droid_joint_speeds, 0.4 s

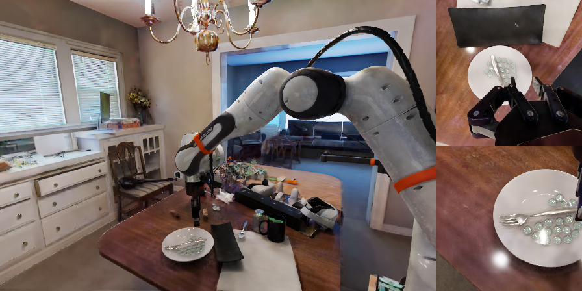R joints -2 36 -1 -96 2 129 -48, 660 -27 160, -8 3 -100, -67 73 8, 41. Camera 123 515 621, 61 -77 -20, -78 -62 0

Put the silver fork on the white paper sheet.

[-0.05, 0.31, 0.06, 0.26, -0.10, 0.17, -0.36, 0.53]
